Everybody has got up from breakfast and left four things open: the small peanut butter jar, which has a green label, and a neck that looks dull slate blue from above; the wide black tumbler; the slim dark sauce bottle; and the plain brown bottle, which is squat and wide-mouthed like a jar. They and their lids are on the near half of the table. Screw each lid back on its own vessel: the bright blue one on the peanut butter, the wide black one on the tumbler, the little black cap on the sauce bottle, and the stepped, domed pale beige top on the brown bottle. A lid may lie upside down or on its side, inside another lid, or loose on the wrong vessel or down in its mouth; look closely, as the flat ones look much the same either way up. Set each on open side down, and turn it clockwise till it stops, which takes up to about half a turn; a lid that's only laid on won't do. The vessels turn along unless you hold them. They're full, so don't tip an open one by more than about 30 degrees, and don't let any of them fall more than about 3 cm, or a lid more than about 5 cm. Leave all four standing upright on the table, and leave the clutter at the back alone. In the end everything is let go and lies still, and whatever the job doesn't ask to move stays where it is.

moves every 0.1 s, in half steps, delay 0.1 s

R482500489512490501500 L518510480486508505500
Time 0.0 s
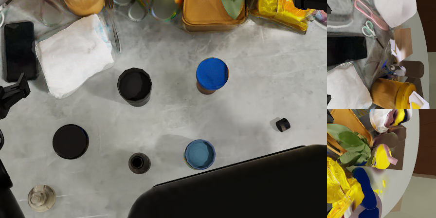C579 R572657351461557572588498548107e587656239 L410692311501559580600501498107e450656193

R462502480522478502500 L535520460471514507500
R459512469524476502500e508502421 L545520454466518510500
R462512470524476502500e528496425 L545520454468520510500e440478478
R465514466523476500500 L545522454468520510500e436476485
R464516470523478500500 L542522451466520512500
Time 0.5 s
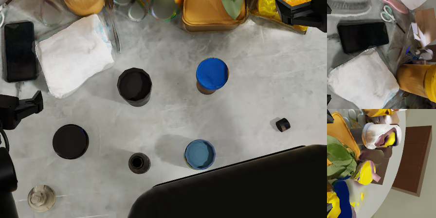C579 R562655347445540574576486564107e588657226 L418698300505578562599505485107e441653190

R460514471524476502500e541486455 L545520454468520510500
R460514471524476502500e558482467 L542518457468520510500
R463518468523474498500 L543518455469520508500
R457516468523474500500 L542516459468520510500
R458512472522476502500e547486504 L542518459468520510500
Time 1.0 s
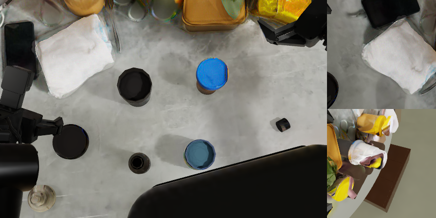C579 R551656339429521567560470574107e596654218 L429704286507594534594505468107e428648193

R458510472524474502500e556484515 L541516461470522511500
R458514471523474498500 L540520459470520511500
R462512478521478499500 L552532451465518507500e546528529
R473506485516484500500e523494524 L550530457469516507500e534520527
R482506491510490501500e526492521 L539534471478512505500e531516516
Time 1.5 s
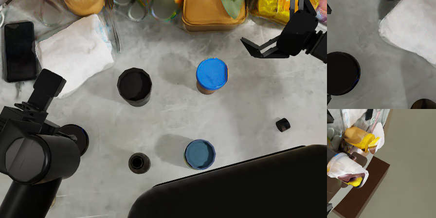C579 R540657333416506553545454576107e603652221 L437708277502599510589503454107e429649200

R484506490508490500500 L522534487489506501500
R486504492508492500500 L508526494496502501500
R489502495506494500500 L506522493
R491502496504494499500 L506520493496502499500
R493502496504494499500 L506516493e531512492
